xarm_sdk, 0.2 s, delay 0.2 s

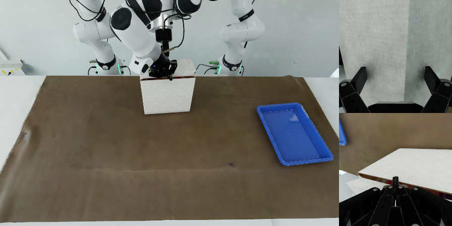R 422 -16 266, -20 44 -87, -1 -89 -45, 0. L 326 -34 239, 71 6 -70, -70 -7 -72, 88. Camera 1041 -46 876, -58 3 -82, 2 100 2
right.set_servo_cartesian([421.6, -15.5, 265.5, -152.7, 10.4, 4.5])
right.set_gripper_position(4)
left.set_servo_cartesian([326.3, -34.3, 239.0, -134.3, -0.3, -84.9])
left.set_gripper_position(850)

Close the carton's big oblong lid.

right.set_servo_cartesian([425.5, -11.8, 264.5, -152.3, 9.8, 5.3])
right.set_gripper_position(0)
left.set_servo_cartesian([327.5, -28.6, 210.6, -135.2, 0.2, -84.3])
